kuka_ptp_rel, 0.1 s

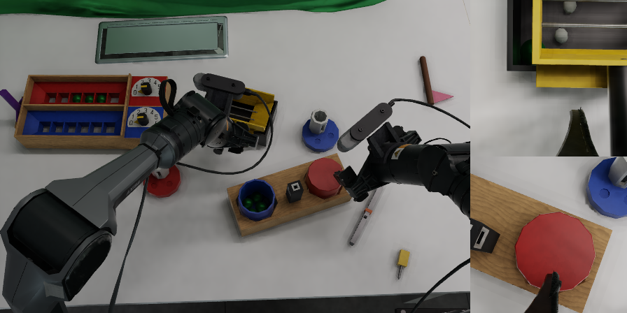R joints 12 74 -42 18 35 -35, 279 -181 128, 40 29 -87, 62 -79 2, 83. L joints -34 110 -78 8 43 -22, 366 50 75, 32 -12 -94, -34 -94 0, 48. Camera -13 15 858, 39 2 -92, -4 -100 -4

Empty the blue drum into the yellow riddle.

R: GRIP(83.7)
L: GRIP(86.1)
